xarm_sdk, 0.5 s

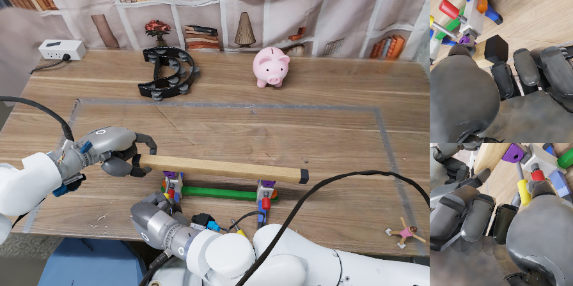R 354 121 139, 85 -2 -52, -4 -100 -3, 13, tips -34 -153 231, -34 -175 231, -9 -140 134, 11 -142 126, 27 -153 114. L 436 162 175, -3 -47 -88, 100 -6 -1, 26, tips -39 151 227, -39 186 228, -13 148 138, 9 151 137, 24 157 119. Camera 111 -3 786, 53 2 -85, 3 -100 0
right.set_servo_cartesian([354.5, 120.8, 138.6, -176.8, -58.4, -5.2])
right.set_gripper_position(119)
right.move_thumb(-33.7, -153.1, 230.9)
right.move_index(-33.8, -175.0, 231.1)
right.move_middle(-8.6, -139.9, 134.0)
right.move_ring(11.1, -142.1, 126.2)
right.move_little(27.2, -152.6, 113.9)
left.set_servo_cartesian([436.2, 162.4, 175.2, -179.6, 28.3, 87.0])
left.set_gripper_position(240)
left.move_thumb(-39.5, 150.8, 226.9)
left.move_index(-39.3, 186.4, 227.7)
left.move_middle(-13.0, 148.4, 138.3)
left.move_ring(9.0, 150.8, 137.3)
left.move_little(24.0, 157.3, 119.4)

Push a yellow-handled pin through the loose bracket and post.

right.set_servo_cartesian([358.5, 120.5, 139.4, -177.5, -58.5, -4.8])
right.set_gripper_position(0)
right.move_thumb(-33.8, -153.0, 230.9)
right.move_index(-33.9, -175.1, 231.1)
right.move_little(27.1, -152.8, 113.8)
left.set_servo_cartesian([436.5, 162.8, 174.8, -179.6, 28.3, 87.0])
left.set_gripper_position(0)
left.move_index(-39.2, 186.2, 227.6)
